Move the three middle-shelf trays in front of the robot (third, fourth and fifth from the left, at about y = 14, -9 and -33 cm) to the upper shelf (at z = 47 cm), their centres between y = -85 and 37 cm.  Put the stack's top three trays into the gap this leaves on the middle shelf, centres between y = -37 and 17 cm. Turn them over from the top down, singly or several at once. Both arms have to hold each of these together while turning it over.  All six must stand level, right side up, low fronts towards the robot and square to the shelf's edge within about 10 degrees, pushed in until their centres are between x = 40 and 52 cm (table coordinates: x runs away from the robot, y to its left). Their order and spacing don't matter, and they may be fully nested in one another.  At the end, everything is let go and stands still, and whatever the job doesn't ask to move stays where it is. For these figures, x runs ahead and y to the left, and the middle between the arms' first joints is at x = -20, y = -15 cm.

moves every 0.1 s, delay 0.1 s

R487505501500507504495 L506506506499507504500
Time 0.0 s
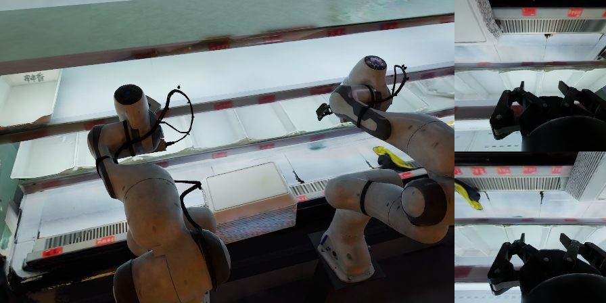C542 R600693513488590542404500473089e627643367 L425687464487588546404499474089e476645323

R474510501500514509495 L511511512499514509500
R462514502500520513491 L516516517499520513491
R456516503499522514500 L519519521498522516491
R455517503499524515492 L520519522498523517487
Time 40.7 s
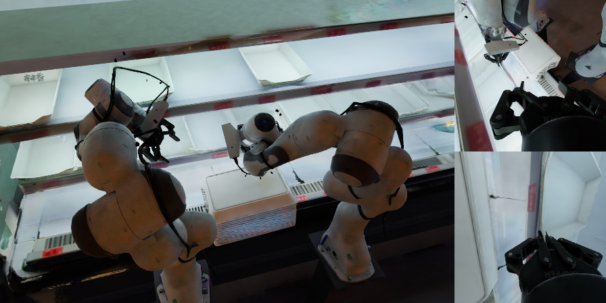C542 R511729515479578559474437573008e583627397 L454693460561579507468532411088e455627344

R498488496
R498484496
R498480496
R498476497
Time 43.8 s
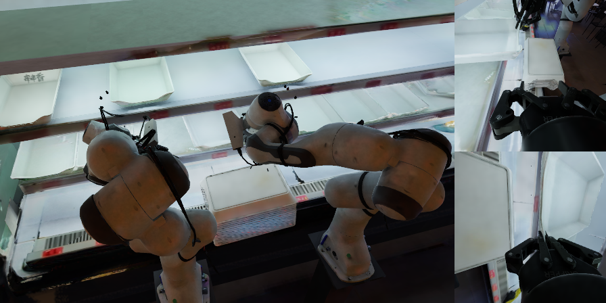C542 R515706494482585550471447580007e606633376 L458712460578561516526493404088e457623352

R518462460499501502493 L504512504487489488500
R516461458498501502493 L504511502486490488500
R514459456498501503493 L505510501485490487500
R512459457497501503493 L505509501485491487500
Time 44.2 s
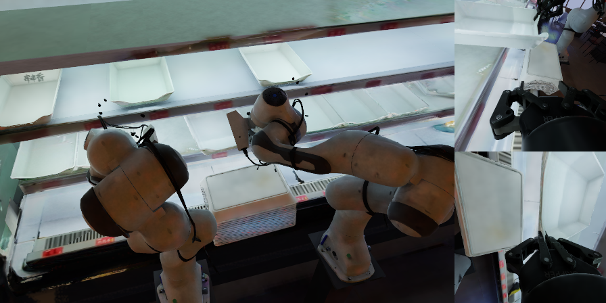C542 R520700484485588545470453583007e614639369 L460716459581557516534478408088e456622356

R511458455497501503493 L505509500485491487500
R511459454497501503493 L505509500484492487500
R511461457498501503493 L505508500485492487500
R511461456498501503493 L505508500485492487500
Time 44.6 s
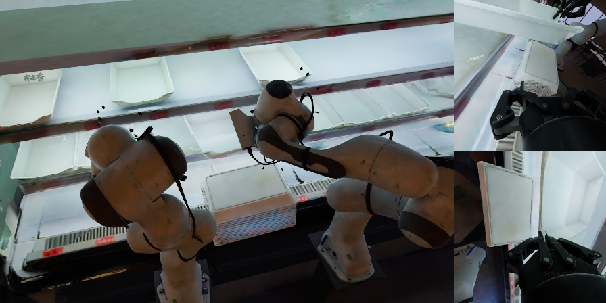C542 R524693472488591539469459586007e621643366 L462718458585551514537462415088e455620361

R512460455498501503493 L505508500484491487500
R512462457498501503493e518527482 L505508500485491487500
R513461456498501503493e518526484 L505508500485491487500
R513461455498501503493 L505508500484491487500
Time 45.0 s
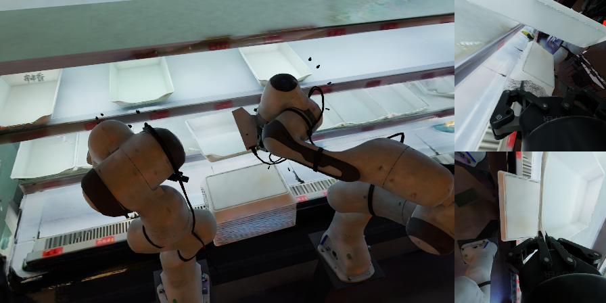C542 R527687460490594534468465588007e626647364 L464721456588545512538446425088e453619366

R512463457498501503493 L504508500485491487500
R512463455497501503493 L504508500485491487500
R512463454497501503493 L504509500484491487500
R512464456497500503493 L504508501485491488500
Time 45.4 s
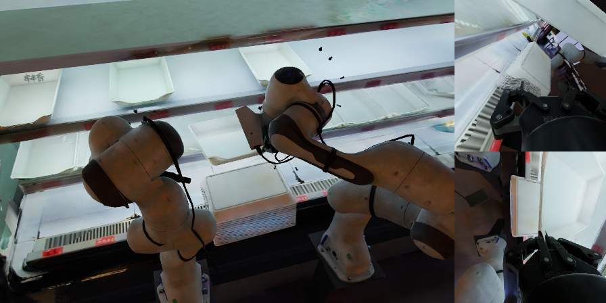C542 R531679449492596529469470590007e629649363 L466724455591539512537432436088e452618372

R511462456497500504493 L504509501484491487500
R512460456497500504493 L505509501483490487500
R510463461498501504493 L504509501485490488500
R509458465498500504493 L504510500484490487500
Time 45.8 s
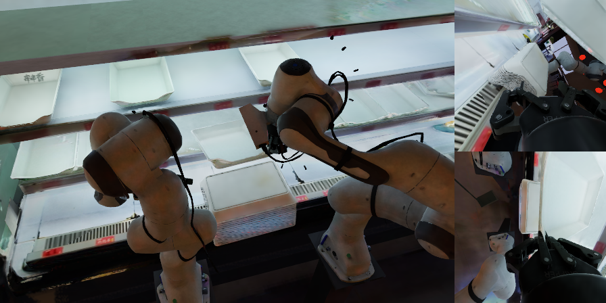C542 R534672438494597523469476592007e632649363 L468726453594532512534420450088e451618378

R508453469499500504493 L504510500483489487500
R506457476499500504493e496502497 L502508501485490488500
R504452483500501504493e491496500 L502509501485490488500
R501447491501501503493 L502509501485490488500
